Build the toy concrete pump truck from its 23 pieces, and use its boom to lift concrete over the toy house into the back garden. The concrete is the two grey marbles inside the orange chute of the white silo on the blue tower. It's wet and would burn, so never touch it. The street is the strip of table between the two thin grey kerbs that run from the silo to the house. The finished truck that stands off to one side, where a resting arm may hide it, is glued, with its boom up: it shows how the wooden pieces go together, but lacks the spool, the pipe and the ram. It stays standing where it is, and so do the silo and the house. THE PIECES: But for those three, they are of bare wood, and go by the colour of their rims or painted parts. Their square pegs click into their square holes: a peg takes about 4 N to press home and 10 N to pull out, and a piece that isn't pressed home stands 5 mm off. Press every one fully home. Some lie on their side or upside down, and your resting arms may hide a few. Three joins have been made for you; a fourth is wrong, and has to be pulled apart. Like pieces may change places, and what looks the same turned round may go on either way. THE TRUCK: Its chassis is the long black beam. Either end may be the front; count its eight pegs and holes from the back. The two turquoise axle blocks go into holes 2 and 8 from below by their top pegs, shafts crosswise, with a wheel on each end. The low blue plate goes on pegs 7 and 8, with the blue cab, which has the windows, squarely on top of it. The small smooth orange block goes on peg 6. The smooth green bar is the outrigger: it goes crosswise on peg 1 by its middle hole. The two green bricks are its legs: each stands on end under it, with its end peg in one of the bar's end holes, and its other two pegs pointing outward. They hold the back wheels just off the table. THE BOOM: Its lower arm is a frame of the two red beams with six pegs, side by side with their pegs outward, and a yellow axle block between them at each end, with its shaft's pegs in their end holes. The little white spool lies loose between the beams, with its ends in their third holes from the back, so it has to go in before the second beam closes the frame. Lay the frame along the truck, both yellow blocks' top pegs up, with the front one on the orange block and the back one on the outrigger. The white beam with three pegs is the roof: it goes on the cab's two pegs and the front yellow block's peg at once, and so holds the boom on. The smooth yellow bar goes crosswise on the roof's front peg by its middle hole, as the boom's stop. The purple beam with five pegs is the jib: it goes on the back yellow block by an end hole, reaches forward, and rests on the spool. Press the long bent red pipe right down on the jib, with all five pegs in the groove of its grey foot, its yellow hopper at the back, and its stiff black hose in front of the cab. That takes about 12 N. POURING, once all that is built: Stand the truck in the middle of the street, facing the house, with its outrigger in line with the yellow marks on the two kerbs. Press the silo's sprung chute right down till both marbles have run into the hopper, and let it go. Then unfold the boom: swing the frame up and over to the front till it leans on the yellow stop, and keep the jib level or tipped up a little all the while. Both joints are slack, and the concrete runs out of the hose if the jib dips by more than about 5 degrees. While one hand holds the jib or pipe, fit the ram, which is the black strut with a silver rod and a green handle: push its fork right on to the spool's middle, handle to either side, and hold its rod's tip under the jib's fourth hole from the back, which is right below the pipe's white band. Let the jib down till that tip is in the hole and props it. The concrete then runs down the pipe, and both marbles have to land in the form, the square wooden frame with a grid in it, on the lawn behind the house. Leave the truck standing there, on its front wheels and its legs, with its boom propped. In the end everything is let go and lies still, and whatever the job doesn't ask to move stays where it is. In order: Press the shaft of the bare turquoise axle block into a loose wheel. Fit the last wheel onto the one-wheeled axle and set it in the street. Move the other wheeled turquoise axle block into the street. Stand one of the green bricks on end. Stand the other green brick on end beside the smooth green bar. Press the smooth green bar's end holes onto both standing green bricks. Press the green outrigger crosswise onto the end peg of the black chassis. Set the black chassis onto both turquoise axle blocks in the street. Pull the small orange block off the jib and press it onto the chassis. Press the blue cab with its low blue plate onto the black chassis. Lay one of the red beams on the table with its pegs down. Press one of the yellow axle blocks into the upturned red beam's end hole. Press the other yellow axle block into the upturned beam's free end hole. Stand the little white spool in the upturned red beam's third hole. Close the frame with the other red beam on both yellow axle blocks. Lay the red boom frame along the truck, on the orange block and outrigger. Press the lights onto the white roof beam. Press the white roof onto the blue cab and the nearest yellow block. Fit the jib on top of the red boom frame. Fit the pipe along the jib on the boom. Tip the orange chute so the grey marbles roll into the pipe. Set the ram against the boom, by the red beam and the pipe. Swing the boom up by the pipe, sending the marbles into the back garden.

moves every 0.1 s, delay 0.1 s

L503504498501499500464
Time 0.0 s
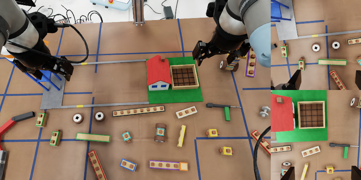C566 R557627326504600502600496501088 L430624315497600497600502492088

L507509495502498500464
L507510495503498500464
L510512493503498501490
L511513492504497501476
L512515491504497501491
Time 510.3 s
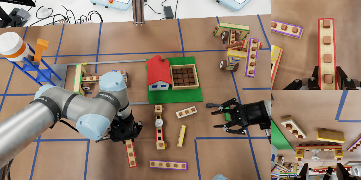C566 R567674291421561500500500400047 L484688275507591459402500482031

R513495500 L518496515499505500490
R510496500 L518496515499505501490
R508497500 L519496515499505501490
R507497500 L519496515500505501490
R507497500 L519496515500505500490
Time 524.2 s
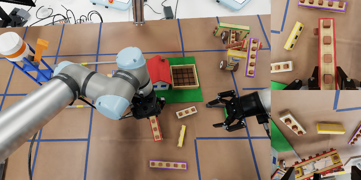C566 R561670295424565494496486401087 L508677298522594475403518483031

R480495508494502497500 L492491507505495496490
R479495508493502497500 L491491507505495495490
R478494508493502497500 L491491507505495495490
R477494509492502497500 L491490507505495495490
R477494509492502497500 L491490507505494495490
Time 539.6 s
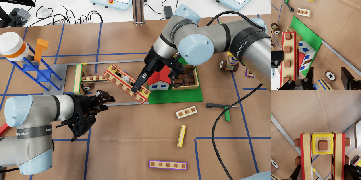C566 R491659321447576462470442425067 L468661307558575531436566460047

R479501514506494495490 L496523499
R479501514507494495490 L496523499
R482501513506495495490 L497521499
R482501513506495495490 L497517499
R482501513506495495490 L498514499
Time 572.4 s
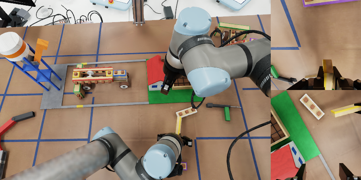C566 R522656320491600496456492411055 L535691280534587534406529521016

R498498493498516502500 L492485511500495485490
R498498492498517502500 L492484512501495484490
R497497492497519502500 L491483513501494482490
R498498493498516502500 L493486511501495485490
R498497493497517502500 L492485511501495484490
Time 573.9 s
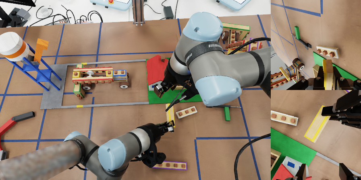C566 R520654314483598495417483446055 L528678291566562542429570507016

R498498494498516502500 L492488510500495485490
R498498493497516502500 L492487511500495485490
R498498494498515502500 L492487511501495485490
R498498494498515502500 L492486512501495484490
R498498494498514501500 L492487511501496486490
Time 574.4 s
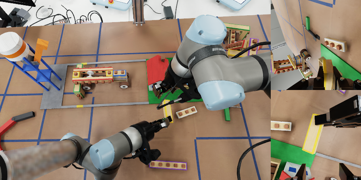C566 R519654312480598496410480462055 L525674295573551546442581503016

R498498495498511501500 L492487510500496486490
R499499496499509501500 L493488509500496487490
R499499497499507501500 L493489509500496488490
R499499498499505501500 L494490508500496488490
R499499498499504501500 L494491508500497489490
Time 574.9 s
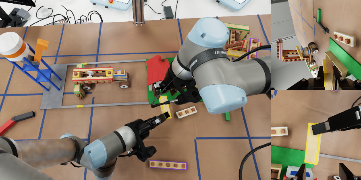C566 R519653311479598496406479473055 L523671298577540549454589501016

R499499499500503500500 L495492507500497490490
L495492506500497491490
L496492506500497492490
L496493506500498493490
L496493506500498494490
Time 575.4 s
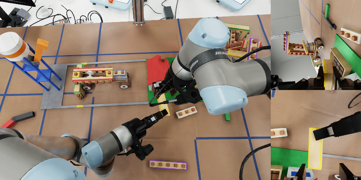C566 R518653310478598497405478476055 L521668300579532552463593499016

L497494505500498494490
L497495505500498495490
L498495504501498495490
L498496504501499495490
L498496503501499496490
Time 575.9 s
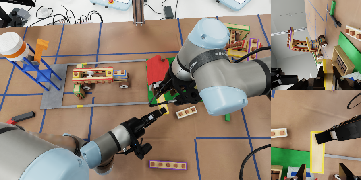C566 R518653310479598497405478476055 L520667301580528553469595498016

L498496503500499496490
L498496503500499496490
L498496503500499496490
L498496503500499496490
L499496503500499497490
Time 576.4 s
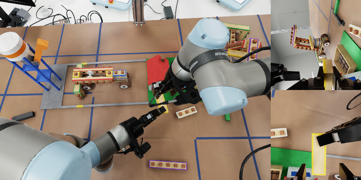C566 R518653310479598497405478476055 L520666302580524554473596498016

L499496504500499497490
L499496504500499497490
L498497504500499497490
L498497503500499497490
L499498502
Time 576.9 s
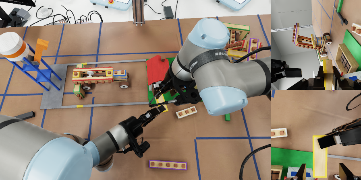C566 R518653310479598497405478476055 L519665303581522555476597497016

L500498501
hold
hold
hold
hold
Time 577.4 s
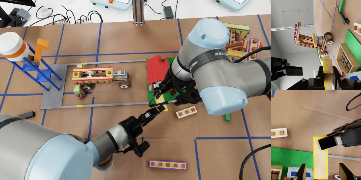C566 R518653310479598497405478476055 L519664303581520556477597497016

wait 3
R500504500499500501500
R499509500
R498512500498500502500
R497515500
R497516499
R497515499
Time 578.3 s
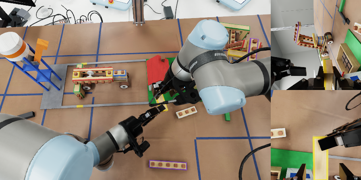C566 R518655311477597496406477476055 L519664303581520556477597497016

R498514499499500502500
R498513499
R498510499
R499509499
R499508499
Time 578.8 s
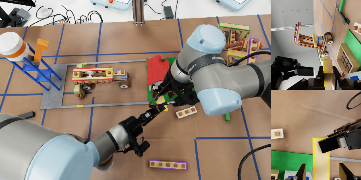C566 R517659311476597495406475476055 L519664303581520556477597497016

R499508499
R498508499
R498508499
R498507498
R498507498
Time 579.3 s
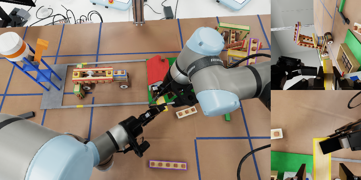C566 R517661311475597495406475477055 L519664303581520556477597497016

R498506498
R498506498
R498505498
R498505498
R499504498
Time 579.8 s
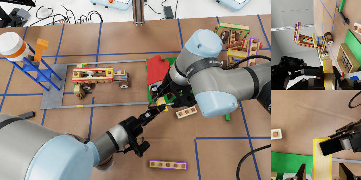C566 R516662311475597495406475477055 L519664303581520556477597497016

R499505498
R499505498
R498505499
R498505499
R498505499
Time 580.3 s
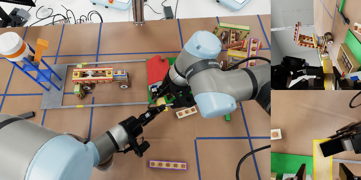C566 R516664311475597495406475477055 L519664303581520556477597497016

R498505498
R499504498
R499503498
R499502498
R499502498
